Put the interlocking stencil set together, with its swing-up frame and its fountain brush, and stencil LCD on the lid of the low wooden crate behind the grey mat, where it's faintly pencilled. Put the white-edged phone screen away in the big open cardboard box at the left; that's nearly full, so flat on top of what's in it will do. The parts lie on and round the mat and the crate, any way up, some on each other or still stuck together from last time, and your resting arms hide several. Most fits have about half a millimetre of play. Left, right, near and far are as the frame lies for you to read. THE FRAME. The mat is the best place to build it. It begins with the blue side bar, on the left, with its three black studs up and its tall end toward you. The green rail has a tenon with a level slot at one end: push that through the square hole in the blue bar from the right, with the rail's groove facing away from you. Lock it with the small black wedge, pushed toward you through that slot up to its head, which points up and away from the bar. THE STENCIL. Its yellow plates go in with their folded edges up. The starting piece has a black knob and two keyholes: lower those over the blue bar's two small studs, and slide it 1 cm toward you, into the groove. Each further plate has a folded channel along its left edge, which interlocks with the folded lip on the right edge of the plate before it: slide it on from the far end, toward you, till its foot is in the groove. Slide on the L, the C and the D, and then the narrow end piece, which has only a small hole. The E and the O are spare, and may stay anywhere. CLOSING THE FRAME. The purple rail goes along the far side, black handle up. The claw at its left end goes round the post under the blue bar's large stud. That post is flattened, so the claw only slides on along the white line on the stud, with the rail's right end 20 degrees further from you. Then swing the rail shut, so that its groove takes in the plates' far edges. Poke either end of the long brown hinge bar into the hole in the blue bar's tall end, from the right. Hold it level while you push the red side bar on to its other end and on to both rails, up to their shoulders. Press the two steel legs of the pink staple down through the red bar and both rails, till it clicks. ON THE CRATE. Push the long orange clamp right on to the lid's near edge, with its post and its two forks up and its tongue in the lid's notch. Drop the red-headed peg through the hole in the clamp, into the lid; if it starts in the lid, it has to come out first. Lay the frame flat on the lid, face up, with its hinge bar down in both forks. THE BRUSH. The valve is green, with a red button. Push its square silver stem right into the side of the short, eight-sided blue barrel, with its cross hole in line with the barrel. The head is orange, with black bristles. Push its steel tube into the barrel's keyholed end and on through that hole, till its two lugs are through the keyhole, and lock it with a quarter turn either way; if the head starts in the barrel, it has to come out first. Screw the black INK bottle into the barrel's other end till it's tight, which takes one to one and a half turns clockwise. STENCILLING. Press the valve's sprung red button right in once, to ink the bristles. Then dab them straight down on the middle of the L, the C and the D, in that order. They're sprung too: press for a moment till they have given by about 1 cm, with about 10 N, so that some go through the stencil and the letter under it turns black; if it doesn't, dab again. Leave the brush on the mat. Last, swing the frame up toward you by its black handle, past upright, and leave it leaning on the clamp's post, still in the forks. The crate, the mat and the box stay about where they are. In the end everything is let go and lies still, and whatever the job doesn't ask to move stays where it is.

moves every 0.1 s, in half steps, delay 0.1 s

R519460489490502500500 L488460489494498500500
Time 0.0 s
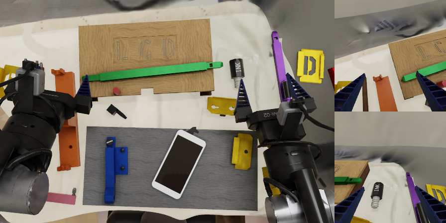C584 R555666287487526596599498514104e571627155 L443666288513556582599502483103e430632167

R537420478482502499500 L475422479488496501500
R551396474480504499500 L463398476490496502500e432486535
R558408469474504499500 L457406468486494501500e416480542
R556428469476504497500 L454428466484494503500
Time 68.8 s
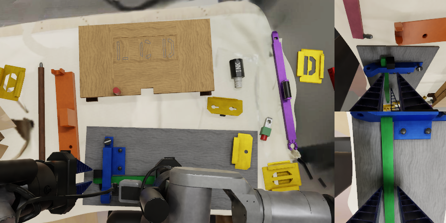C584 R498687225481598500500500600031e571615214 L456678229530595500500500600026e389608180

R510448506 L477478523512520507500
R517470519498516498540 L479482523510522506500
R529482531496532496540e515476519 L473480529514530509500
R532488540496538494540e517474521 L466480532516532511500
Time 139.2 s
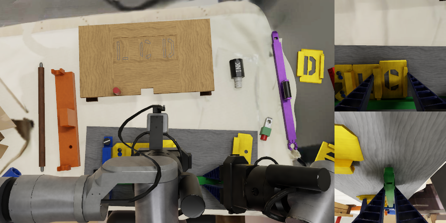C584 R523687225454589500500500400019e609596192 L499687243505597525600495501067e431613221

L498500492
L496500496
hold
hold
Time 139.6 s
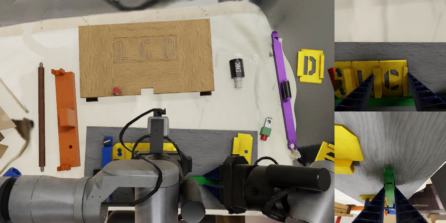C584 R523687225454589500500500400019e609596192 L499687241505597525600495500067e431613222

hold
L498500500500500500514
L498500500500500500507
hold
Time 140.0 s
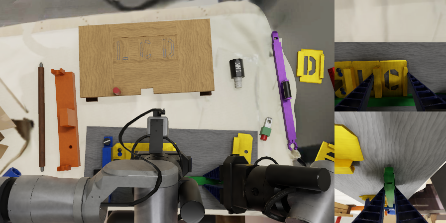C584 R523687225454589500500500400019e609596192 L499687241505597525600495500071e431613222

hold
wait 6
R500502500500500500514 L500488496
R500502500500500500514 L498474492
R518470501500498500511 L500454490
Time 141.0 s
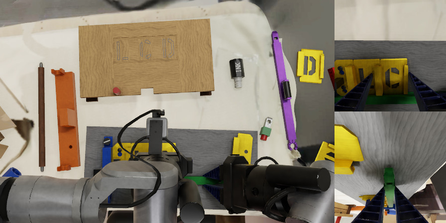C584 R523687225454589500500500400025e610595192 L498685240504597525600495501073e431612222

R532438504 L500440490
R543444528510488494540 L504460496500468490462
R544466544516478491540 L504486502499436482462e494510490
R532480538512484493540 L500500498499448486476e494506494
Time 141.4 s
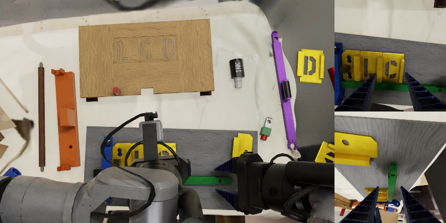C584 R530678228457590500507504400056e613588193 L498677239504597525598491518051e430612222

R534486542512484493524 L502500502499446486494
R542488550514476491511 L502500500497428480500
R534492544512486491500 L502500498497450486500
R532494542512484491500 L502500498497448486500
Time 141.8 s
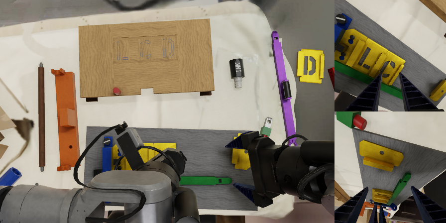C584 R539675238463593504522513403088e614583197 L498677238504597525577481561037e429616217

R540492546515476489500 L502498502497426480500e499518478
R532494540510486492500 L502500496497450486500e496504494
R530496539508484492500 L502500502499452486500
R542498548513476489500 L502500502499428480500
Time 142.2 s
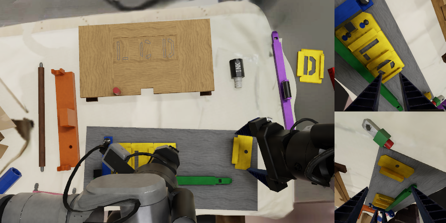C584 R546675245468595506538519409088e613582199 L498677239505596526540475588037e428619213

R530496539510484490500 L500500498497450486500
R528498537508484490500 L489500485493484484500e461498488
R538498550511474488500 L475500481489492475500e421488480
R530498539508484492500 L477502487493496484500
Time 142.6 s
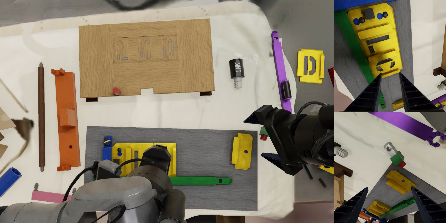C584 R552674253474596509552522417088e612581202 L496677237510597523516476596037e425621208

R530498537508484490500e494508510 L481500485491496482500
R540500546511476486500 L477500479487496473500
R528498539508484492500 L477502489493494484500
R530498539506484492500 L479500487493494484500
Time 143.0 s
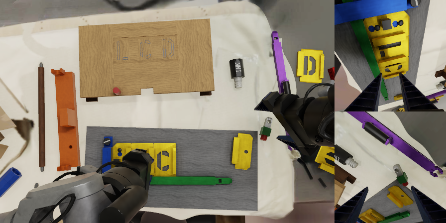C584 R559675261480597512565522427088e610582205 L491678233524596516510481598037e410619201

R540498548509476486500 L477498481487496473500
R528498537506484490500 L473502489491496484500
R528498537506482490500 L476502491491494484500
R540500546507474486500 L477500481485496475500
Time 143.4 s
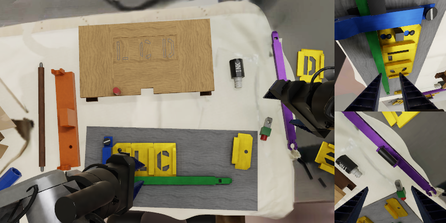C584 R566674269485598514577520439088e608582209 L487678230537592510505488599037e400616193

R530498537506484490500 L473504489491494486500
R530500537506484490500 L474504491491494486500
R540502548507474486500 L475500481485496475500
R530498537504484490500 L470506491489494485500
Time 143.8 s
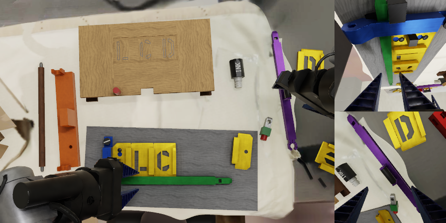C584 R573675277491598517587516454088e605582213 L483678225551586502502497600037e392611187

R530498537505484488500 L486504501
R540500548505476484500
R528498537504484490500
R528500533502486490500
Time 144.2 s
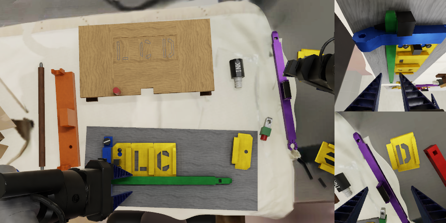C584 R580674286497598520594509468088e601583218 L480678224554584500499500600037e389608184

R532500536503480488500
R530498537503482488500
R519498521502492494500
R511498517502494496500
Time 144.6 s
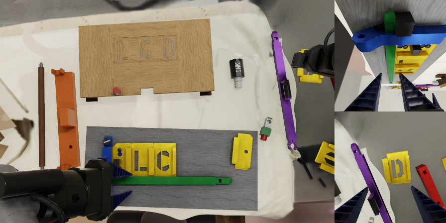C584 R586674293503598521598502480088e597583222 L480678225554584500499500600037e389608184

R515498519502490494500
R513498521502492494500
R511500517500494496500
R509500514500494496500
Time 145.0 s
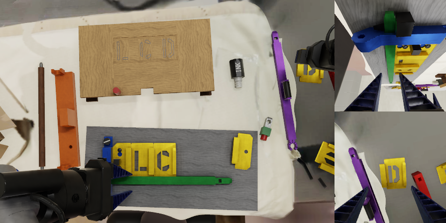C584 R589674296505597522599498486089e595583223 L480678225554584500499500600037e389608184

R509498512502494496500
R509498512502494496500
R509498514500494496500
R505500512
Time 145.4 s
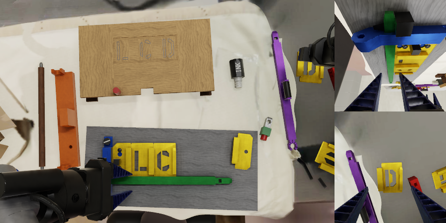C584 R591674298507597523599495490089e594583225 L480678225554584500499500600037e389608184

R502500504
hold
hold
hold
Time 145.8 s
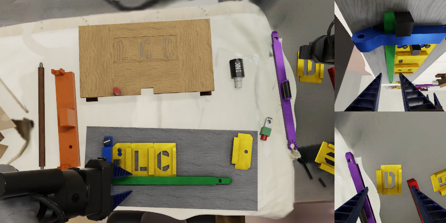C584 R592674299507597523599494491089e592584226 L480678225554584500499500600037e389608184

hold
R500518504504500500500 L508514500
R500536508 L516524501
R498536504 L516524499
R502526504 L512518499
R504522506502500498500 L508516498
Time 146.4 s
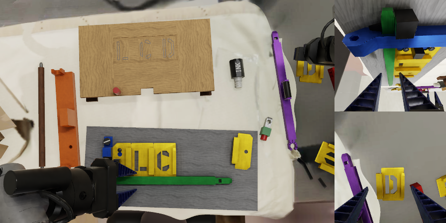C584 R592680300507597525599495491089e590586226 L483682225554584500499500600037e392611185

R502520506 L508514498
R502518502 L508512500
R504516502 L508512498
R502516504 L506512498
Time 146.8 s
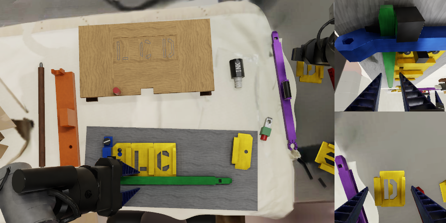C584 R592684301508596525599494491089e587588227 L485685225554584500499500600037e393613185

R498510504 L502506498
R498506504 L504506498
R500508506 L506510498
R500506504500500502460 L504508498500502500464
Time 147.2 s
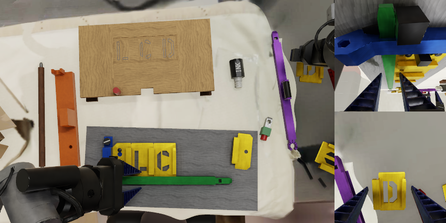C584 R592686301508596525599494491089e585590228 L485686225554584500499500600037e394613185

R498500502502500502460 L502502498500502502464
R500498502502500500460 L502500498500500500479
R500500502500500500460 L500500500500500500482
R500500502500500500460 L500500498500500500482
